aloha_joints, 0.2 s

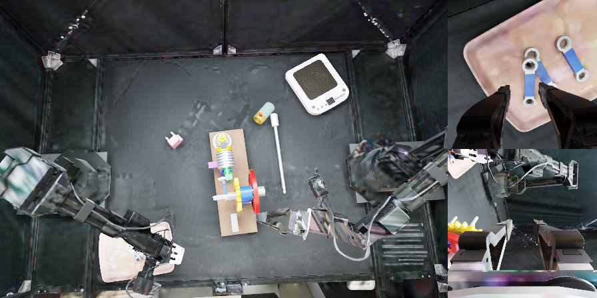R joints 42 -10 37 84 -55 31, -135 -57 288, 22 96 -17, 11 15 98, 27. L joints -34 11 31 -12 53 81, -207 221 31, -9 15 -98, 29 95 12, 30. Camera -158 24 1053, 23 -1 -97, -4 -100 0
[-0.596, 0.185, 0.543, -0.205, 0.923, 1.418, 0.55, 0.734, -0.182, 0.645, 1.464, -0.960, 0.547, 0.48]

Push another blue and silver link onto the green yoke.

[-0.597, 0.209, 0.564, -0.212, 0.900, 1.436, 0.54, 0.734, -0.182, 0.645, 1.464, -0.960, 0.547, 0.50]
